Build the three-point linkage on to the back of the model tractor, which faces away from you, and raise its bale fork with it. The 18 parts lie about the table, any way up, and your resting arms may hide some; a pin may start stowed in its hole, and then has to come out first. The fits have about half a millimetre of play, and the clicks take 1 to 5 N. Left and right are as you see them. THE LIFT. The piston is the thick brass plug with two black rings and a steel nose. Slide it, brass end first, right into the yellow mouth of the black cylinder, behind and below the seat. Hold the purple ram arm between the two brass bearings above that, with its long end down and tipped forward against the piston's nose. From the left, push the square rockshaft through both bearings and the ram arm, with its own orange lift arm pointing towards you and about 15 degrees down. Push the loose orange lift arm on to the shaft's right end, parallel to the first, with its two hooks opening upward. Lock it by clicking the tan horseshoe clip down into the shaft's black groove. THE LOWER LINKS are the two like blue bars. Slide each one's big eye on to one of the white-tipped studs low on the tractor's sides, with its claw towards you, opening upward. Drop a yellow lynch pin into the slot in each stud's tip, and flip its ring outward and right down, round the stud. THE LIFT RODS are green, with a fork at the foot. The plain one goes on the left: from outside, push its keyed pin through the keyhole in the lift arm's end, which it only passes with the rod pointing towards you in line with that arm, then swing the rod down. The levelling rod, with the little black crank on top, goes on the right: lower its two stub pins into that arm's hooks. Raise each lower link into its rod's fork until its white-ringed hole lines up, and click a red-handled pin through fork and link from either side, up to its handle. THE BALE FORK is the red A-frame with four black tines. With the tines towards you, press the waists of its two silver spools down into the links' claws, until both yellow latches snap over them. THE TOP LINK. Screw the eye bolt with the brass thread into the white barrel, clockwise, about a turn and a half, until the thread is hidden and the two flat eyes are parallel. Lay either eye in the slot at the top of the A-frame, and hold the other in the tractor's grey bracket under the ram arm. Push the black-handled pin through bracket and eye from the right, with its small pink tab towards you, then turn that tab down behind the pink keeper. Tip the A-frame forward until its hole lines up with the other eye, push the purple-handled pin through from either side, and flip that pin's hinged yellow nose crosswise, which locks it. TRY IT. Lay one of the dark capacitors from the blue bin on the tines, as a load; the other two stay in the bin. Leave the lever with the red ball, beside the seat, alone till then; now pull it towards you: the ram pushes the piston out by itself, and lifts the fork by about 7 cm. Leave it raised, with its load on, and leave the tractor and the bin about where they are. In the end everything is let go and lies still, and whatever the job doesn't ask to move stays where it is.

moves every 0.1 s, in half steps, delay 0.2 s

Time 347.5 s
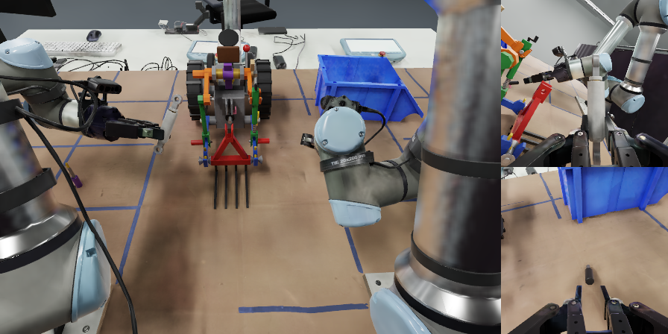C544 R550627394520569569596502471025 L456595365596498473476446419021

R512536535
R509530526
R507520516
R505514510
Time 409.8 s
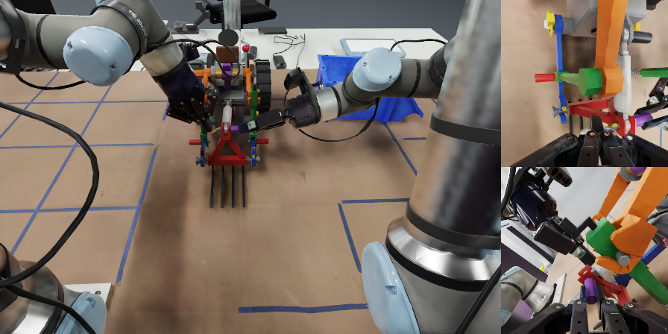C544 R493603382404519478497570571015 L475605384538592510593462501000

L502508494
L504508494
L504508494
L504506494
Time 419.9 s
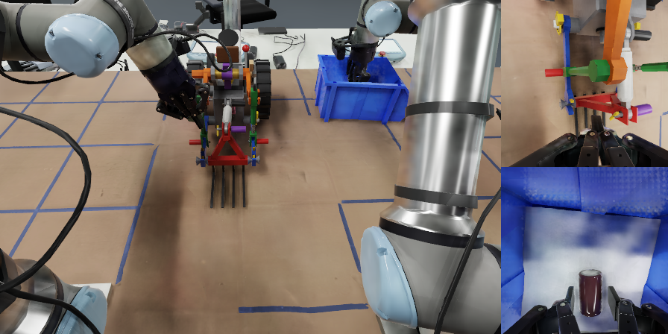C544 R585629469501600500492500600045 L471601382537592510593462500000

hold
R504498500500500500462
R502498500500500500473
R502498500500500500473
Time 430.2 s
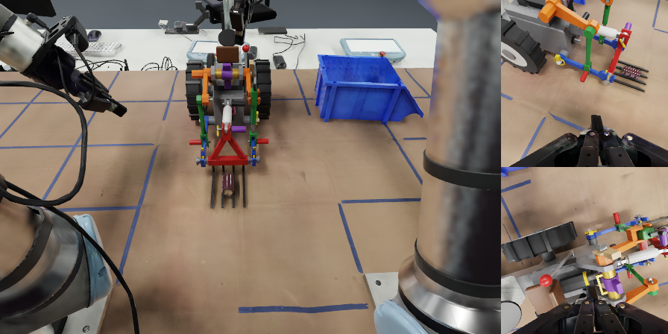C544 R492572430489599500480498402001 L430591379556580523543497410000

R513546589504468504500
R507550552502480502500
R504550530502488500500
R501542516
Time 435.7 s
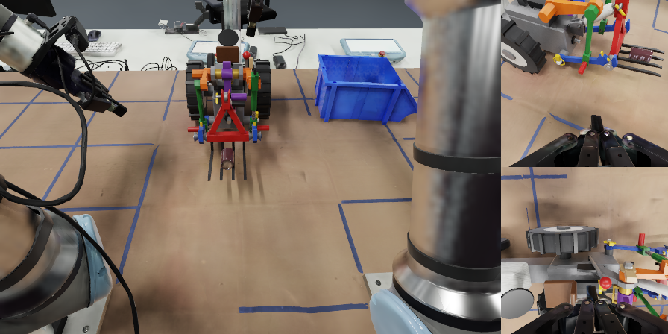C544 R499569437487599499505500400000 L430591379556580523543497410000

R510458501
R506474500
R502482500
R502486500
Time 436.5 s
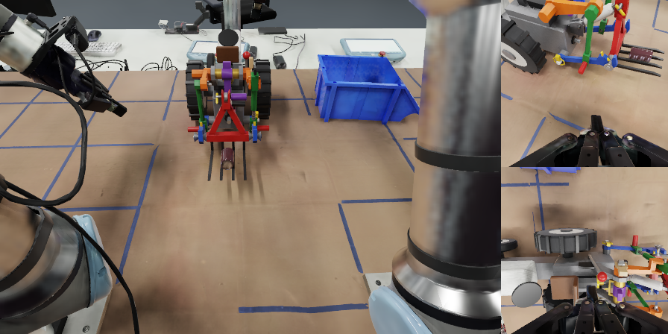C544 R501560437487599500505500400000 L430591379556580523543497410000

hold
hold
hold
hold
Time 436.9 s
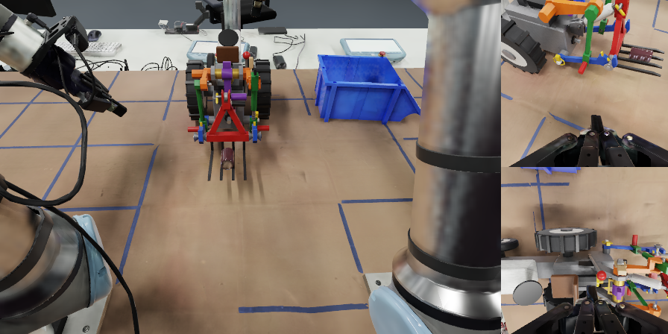C544 R501559437486599500505501400000 L430591379556580523543497410000

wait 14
R504504498498512502530
R510508495498522504530
R525518487494550508530
R537524480491574512530
R551532473487606515523
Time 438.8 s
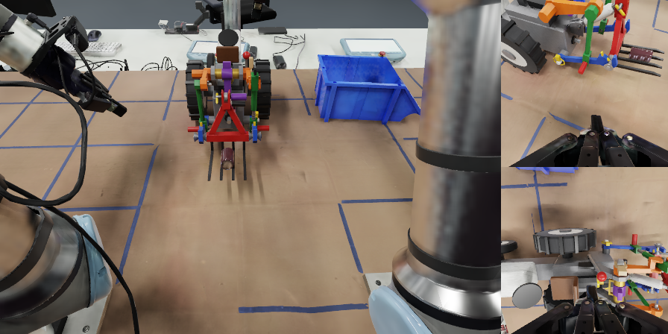C544 R502560437486599500501500400004 L430591379556580523543497410000

R562542465483628519508
R570548462479644523500
R574552458475654525500
R578554456470658529500
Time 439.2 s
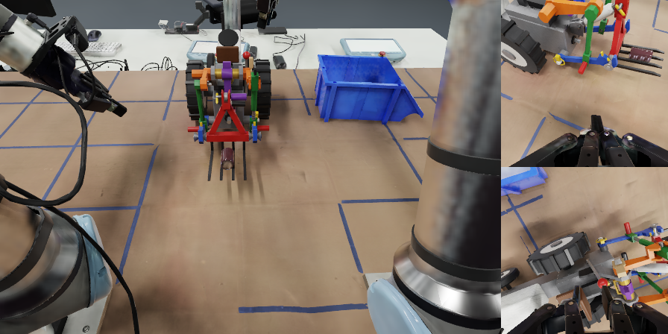C544 R507565434481598501462494408031 L430591379556580523543497410000

R578556454466660530500
R580556454462660532500
R580556454458658532500
R580556454454658534500
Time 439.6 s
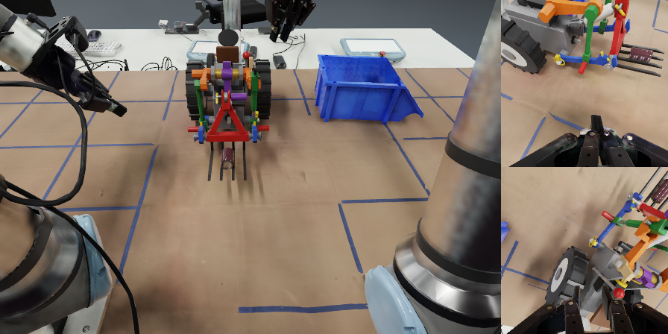C544 R517572429472596505416478451031 L430591379556580523543497410000

R578556454452656536500
R578556456448654537500
R578556456446654539500
R578558456442652541500
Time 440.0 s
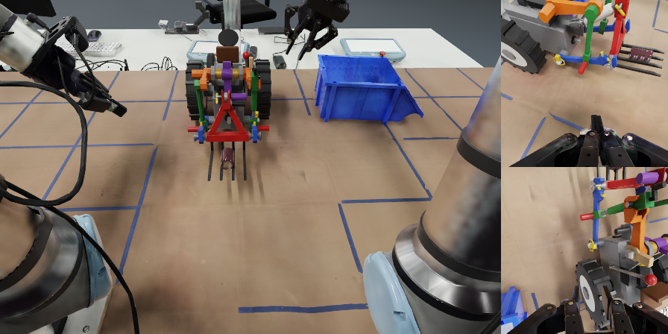C544 R528580423463592510411462526031 L430591379556580523543497410000

R580558456438650543500
R580558456434648545500
R580556456432646547500
R574552458434634543500
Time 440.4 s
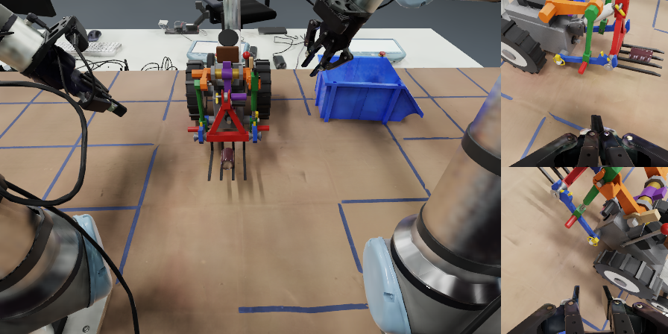C544 R536586418456589513447462576031 L430591379556580523543497410000

R568548461438622541500
R554538469450596533500
R541528476461576528500
R527518485473550519500
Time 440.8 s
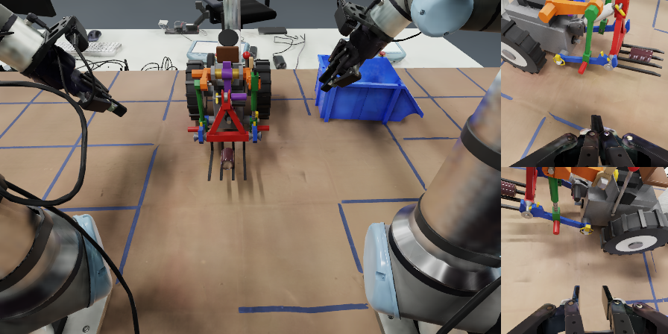C544 R545593413449584516504483598031 L430591379556580523543497410000

R516508491483530511500
R508504494492516506500
R504500498496508502500
hold
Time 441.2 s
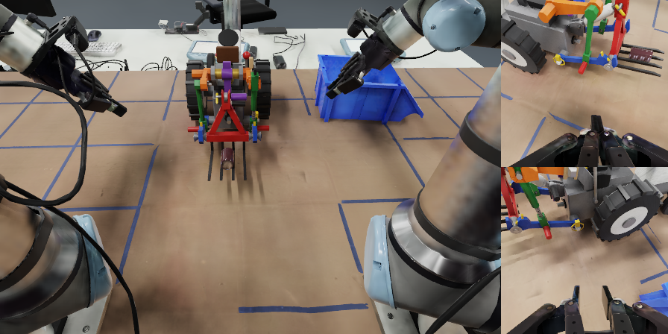C544 R549596411446582518529498596031 L430591379556580523543497410000

hold
hold
hold
hold
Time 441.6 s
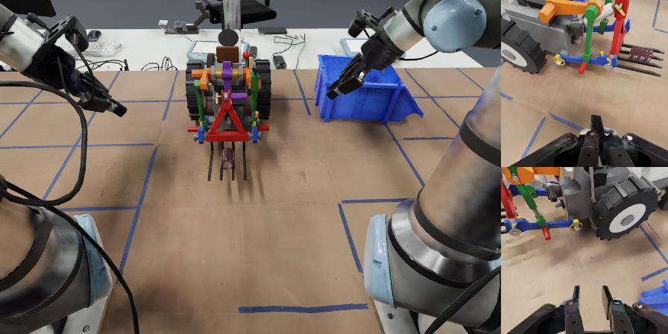C544 R549596411445582519531499595031 L430591379556580523543497410000

hold
hold
hold
hold
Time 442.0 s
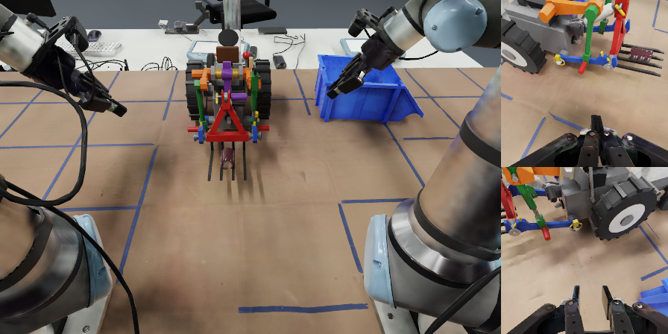C544 R550596411446582519531499595031 L430591379556580523543497410000

hold
hold
hold
hold
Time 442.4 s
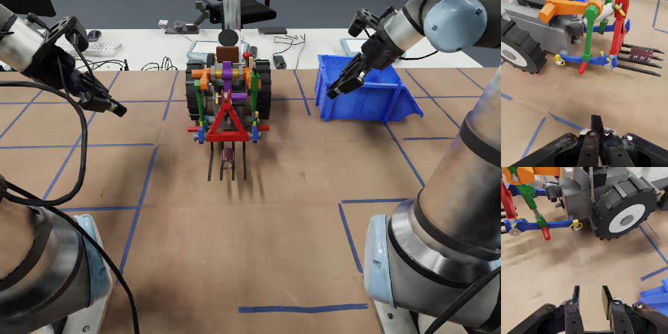C544 R550596411446582519531499595031 L430591379556580523543497410000

hold
hold
hold
hold
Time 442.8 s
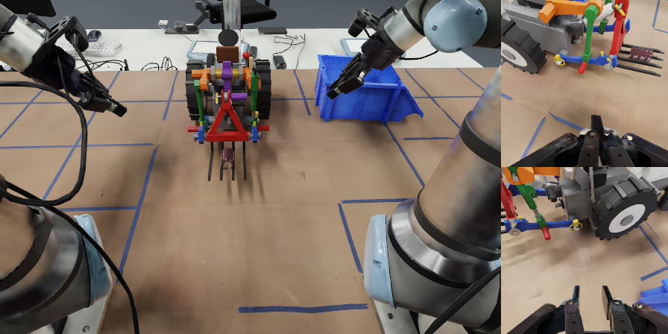C544 R550596411446582519531499595031 L430591379556580523543497410000

done
